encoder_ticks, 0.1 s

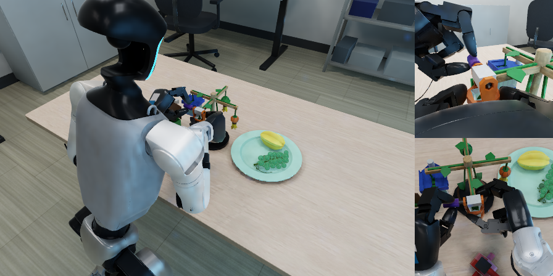R joints -29 -5 30 -37 4 68 -30, 263 47 163, 22 96 -15, 97 -23 -1, 38, tips -35 61 134, -37 106 127, -59 42 53. L joints 2 10 -22 -34 66 20 35, 254 92 191, 74 -52 -43, 55 9 83, 12, tips 23 74 117, 23 94 119, 54 44 49. Camera -220 -413 694, 55 48 -68, 66 -75 0
1716,1993,2385,1631,2089,2818,1702,38,-35,61,134,-37,106,127,-59,42,53,2073,2162,1800,1657,2802,2272,2449,12,23,74,117,23,94,119,54,44,49

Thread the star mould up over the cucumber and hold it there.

1711,1989,2379,1634,2094,2817,1710,0,-35,61,134,-37,106,127,-59,42,53,2073,2162,1794,1655,2804,2273,2448,0,24,74,117,24,95,119,54,44,49
